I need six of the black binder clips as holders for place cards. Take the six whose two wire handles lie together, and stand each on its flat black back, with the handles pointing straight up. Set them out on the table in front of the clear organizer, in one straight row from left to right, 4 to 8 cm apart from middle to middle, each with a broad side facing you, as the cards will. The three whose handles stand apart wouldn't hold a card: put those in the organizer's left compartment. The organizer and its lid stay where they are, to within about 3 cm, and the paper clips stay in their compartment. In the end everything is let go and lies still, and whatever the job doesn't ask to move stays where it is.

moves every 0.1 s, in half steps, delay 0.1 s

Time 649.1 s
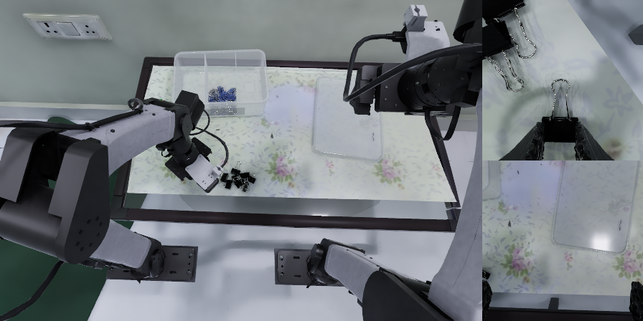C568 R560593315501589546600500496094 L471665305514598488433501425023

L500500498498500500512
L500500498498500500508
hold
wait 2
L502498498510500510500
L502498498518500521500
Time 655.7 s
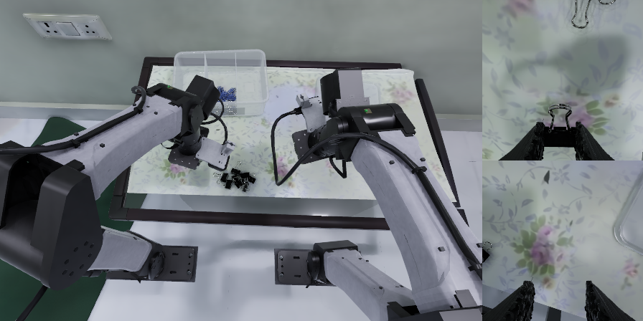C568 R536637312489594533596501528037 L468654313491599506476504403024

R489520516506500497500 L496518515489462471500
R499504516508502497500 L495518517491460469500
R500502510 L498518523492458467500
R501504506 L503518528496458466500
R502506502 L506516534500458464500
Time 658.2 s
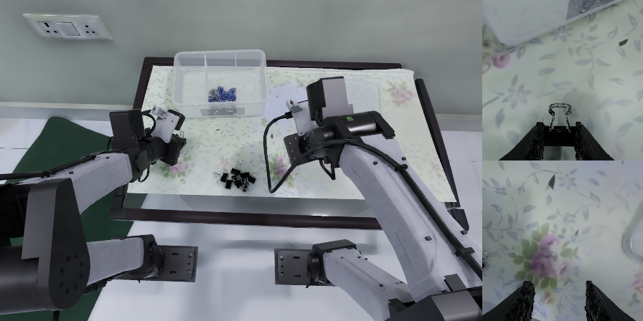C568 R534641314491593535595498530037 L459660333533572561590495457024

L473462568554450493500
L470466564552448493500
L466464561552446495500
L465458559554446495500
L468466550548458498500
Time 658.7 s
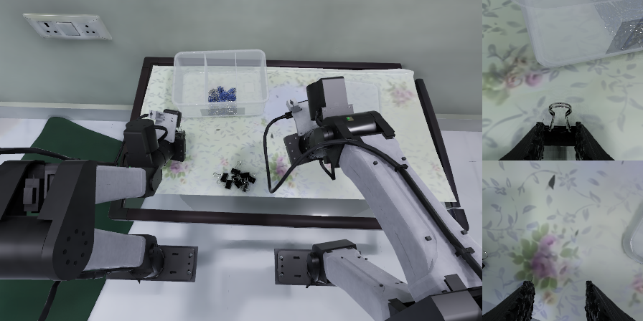C568 R534641314491593535595498530037 L457661340517559579598498481024

L470472540542470497500
L474476529534480498500
L481476521530486499500
L485480517526490500500
L488486512522492500500
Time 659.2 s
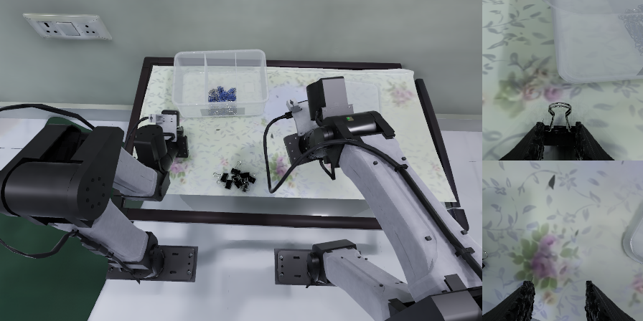C568 R534641314491593535595498530037 L454663344507550586600499493023

L489492508518492501500
L488498502516492499500
L490502500512494500500
L489502496510494500500
L491502493506494501500
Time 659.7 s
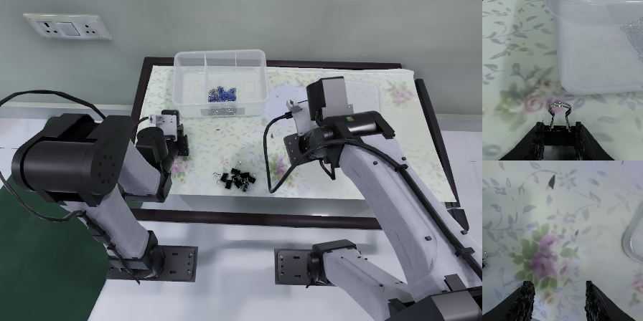C568 R534641314491593535595498530037 L454663346506544589600499494023

L490502491506494501500
L490502491504494501500
L490502491504494501500
L490502491504494501500
L490502491504494501500
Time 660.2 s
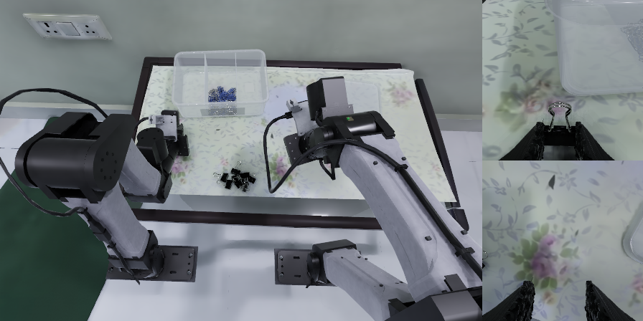C568 R534641314491593535595498530037 L454663346506543590600499494023

L493502493
L495502497
hold
hold
hold
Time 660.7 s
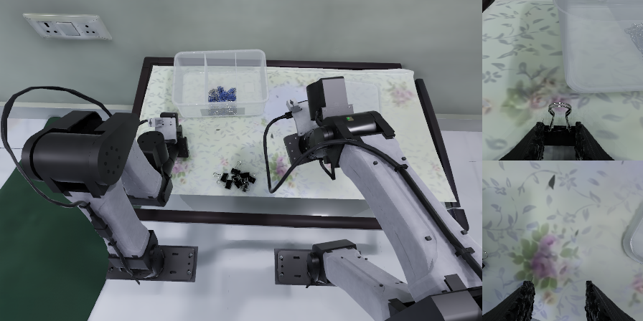C568 R534641314491593535595498530037 L453663346503541591600499496023

hold
R479506497490488500500 L500502500500500500514
R458514493479476497500 L500502498498500500513
R443516489473464495500 L500498500500502500508
R438504492474460492500 L501492504
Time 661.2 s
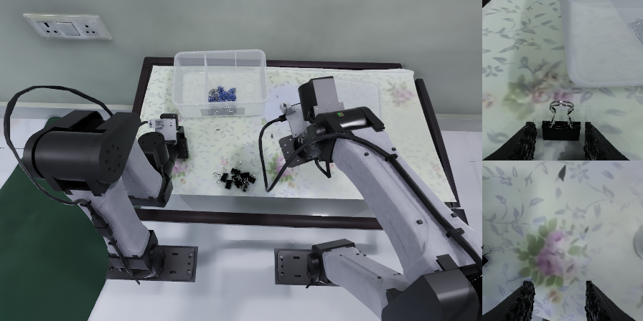C568 R531644313490596528593499536037 L452664345503543590600500497036

R446498491479462494500 L495464497500506500500
R452498490479466494500 L490436490498510498500
R459500485479470494500 L487412484496514499500
R474496488483478497500 L494434489496514501500
R473496486485478494500 L493464471484524503500
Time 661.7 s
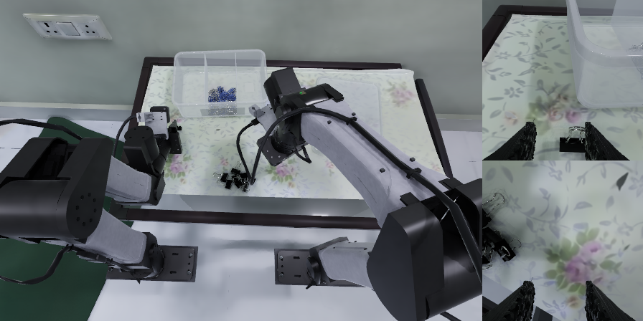C568 R520647312491599513583501555037 L449652344502540592600499498036

R471496487483478495500 L487480458474532504500
R461500486481474493500 L474452454478538504500
R472500489483478493500 L491446469488536502500
R473500486482478491500 L500454464484542503500
R471498485482476489500 L502462453478546502500
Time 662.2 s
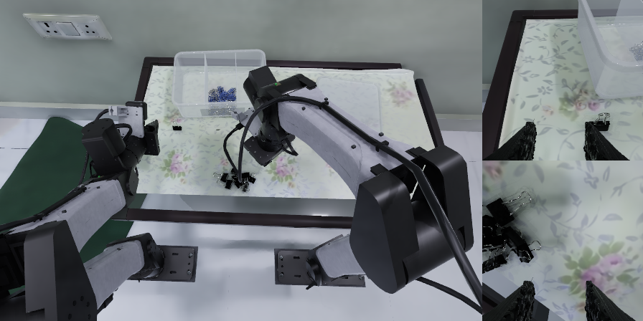C568 R514648311493600503575503566037 L441644338509549587599500489036

R467500485480472487500 L491444449480548503500
R460504480477468484500 L489424449485554505500
R458508479474464478500 L496426442481562505500
R472502480479472481500 L514450449484554501500
R474502478478470477500 L522460450482556499500
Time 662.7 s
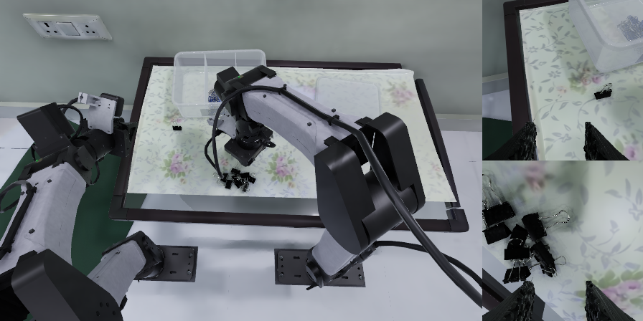C568 R505650311499600493564506577037 L432635332520560577596502473036

R476502476477468473500 L523466445478558500500
R464506478477462470500 L512450451478560504500
R461510472474460466500 L506442452483558507500
R483502474479472471500 L521460458488548500500
R496496476481476473500 L525468457487544498500
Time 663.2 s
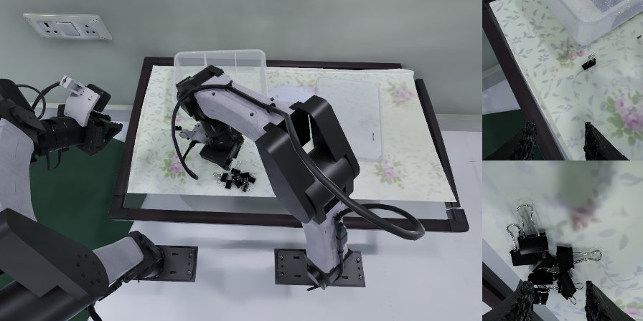C568 R492654310515598485544507589037 L428627326535573558583504445036

R502492475483478472500 L524470459487538498500
R497494480483476472500 L513464467492534501500
R498496478483478474500 L509468472492528501500
R510494478484484478500 L507472472492526501500
R521488482487492482500 L508474474492524501500
